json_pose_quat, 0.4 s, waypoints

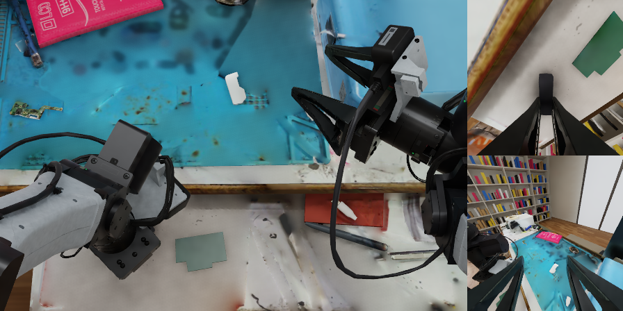R 330 -108 207, 57 81 -11, 81 -58 -9, 64. L 205 119 -30, 4 -7 -100, -73 -68 2, 20. Camera -3 13 858, 35 -4 -94, -2 -100 3
{"right": {"position": [0.330, -0.108, 0.207], "rotation": [0.333, -0.678, -0.311, -0.577], "gripper": 0.064}, "left": {"position": [0.205, 0.119, -0.030], "rotation": [0.023, 0.916, -0.399, 0.033], "gripper": 0.020}}

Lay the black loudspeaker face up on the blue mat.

{"right": {"rotation": [0.333, -0.678, -0.311, -0.576], "gripper": 0.063}, "left": {"position": [0.237, 0.101, 0.054], "rotation": [0.132, 0.949, -0.243, 0.152], "gripper": 0.009}}
